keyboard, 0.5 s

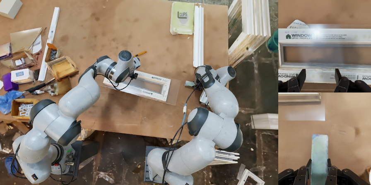R 431 1197 354, -28 96 7, 27 1 96, 34. L -74 1134 389, -1 100 0, 96 1 -26, 64. Camera 1253, 1 97 24, 100 -1 0

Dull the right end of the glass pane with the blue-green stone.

R> d4 f28 s5 i1 j3 x34 L> a8 r21 w1
